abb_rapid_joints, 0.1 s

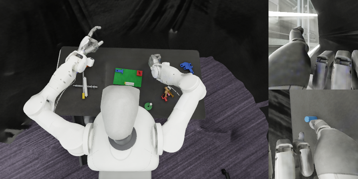R joints 99 -34 -47 77 -136 6 -22, 592 -254 75, 57 -52 -63, -71 -70 -7, 32, tips -39 -79 197, -37 -118 196, -17 -77 100, 3 -78 93, 23 -84 83. L joints 78 -58 13 92 -16 -5 12, 562 124 427, 17 -96 21, 97 13 -20, 96, tips -58 44 200, -61 158 197, -20 75 101, 1 77 96, 18 80 85. Camera -9 -42 1240, 30 -2 -95, -2 -100 1
T_ROB_R: MoveAbsJ [98.9,-33.6,-46.9,77.1,-135.6,5.6,-22.0], vmax, fine, tool0;
T_ROB_R: g_MoveTo 31.6;
T_ROB_R: Set_thumb [-38.9,-79.2,197.0];
T_ROB_R: Set_index [-37.1,-118.0,196.1];
T_ROB_R: Set_middle [-17.2,-77.3,99.8];
T_ROB_R: Set_ring [2.7,-78.4,93.2];
T_ROB_R: Set_little [22.6,-83.7,83.4];
T_ROB_L: MoveAbsJ [78.2,-58.0,13.2,92.3,-15.7,-5.4,12.3], vmax, fine, tool0;
T_ROB_L: g_MoveTo 96.0;
T_ROB_L: Set_thumb [-57.7,43.9,200.0];
T_ROB_L: Set_index [-61.2,157.7,197.0];
T_ROB_L: Set_middle [-19.6,74.9,100.6];
T_ROB_L: Set_ring [0.8,76.9,95.7];
T_ROB_L: Set_little [18.0,80.4,85.3];

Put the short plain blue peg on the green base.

T_ROB_R: MoveAbsJ [100.0,-30.9,-51.0,76.3,-133.2,5.1,-24.2], vmax, fine, tool0;
T_ROB_R: g_MoveTo 32.6;
